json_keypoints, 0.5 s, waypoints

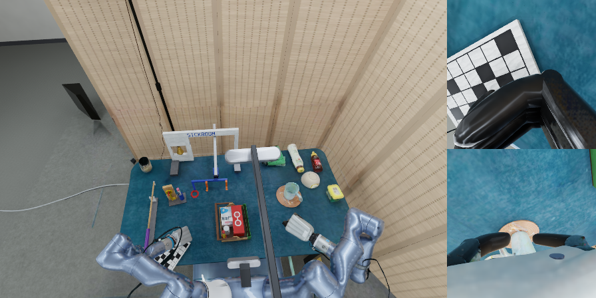R 274 -256 205, 42 0 -91, 44 87 21, 25, tips -6 96 115, -22 115 143, -25 79 89, -39 79 74, -58 82 68. L 269 318 22, -13 22 -97, 49 -83 -26, 64, tips 6 83 133, 23 137 146, 24 77 86, 39 75 74, 56 75 66. Camera -57 62 1249, 62 -1 -79, -5 -100 -3
{"right": {"points": [223.5, -256.8, 313.7, 263.7, -275.9, 200.1, 283.4, -236.9, 209.2], "thumb": [-6.0, 96.4, 114.8], "index": [-22.5, 114.8, 143.2], "middle": [-24.7, 79.0, 88.6], "ring": [-39.1, 79.3, 73.8], "little": [-57.5, 82.2, 67.9]}, "left": {"points": [284.3, 291.1, 137.6, 289.8, 282.9, 10.9, 248.6, 352.9, 32.4], "thumb": [6.2, 83.3, 133.0], "index": [23.0, 137.4, 146.4], "middle": [24.1, 77.3, 86.3], "ring": [39.5, 74.9, 74.3], "little": [56.3, 75.4, 65.8]}}

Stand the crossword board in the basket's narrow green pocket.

{"right": {"points": [223.5, -256.6, 313.7, 262.2, -278.8, 199.3, 284.9, -233.6, 210.0], "thumb": [-5.9, 96.6, 114.4], "index": [-22.4, 114.3, 143.0]}, "left": {"points": [246.2, 290.4, 137.8, 255.9, 280.8, 10.4, 218.8, 359.3, 33.3], "thumb": [6.0, 84.1, 132.5], "index": [23.0, 137.3, 146.4]}}
